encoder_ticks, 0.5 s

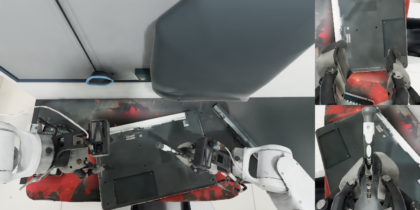R joints -102 -51 75 -118 -60 -48 22, 258 -48 126, 19 91 -36, 97 -23 -8, 12. L joints 93 -29 -84 -138 25 -39 -61, 246 141 210, 9 -63 -77, -99 -14 0, 54. Camera 187 9 760, 33 1 -94, 0 -100 -1
885,1464,2905,700,1371,1502,2301,12,3102,1714,1087,483,2337,1603,1358,54

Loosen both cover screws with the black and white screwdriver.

1079,1422,2713,816,1317,1448,2204,0,3102,1738,1096,480,2346,1601,1388,50
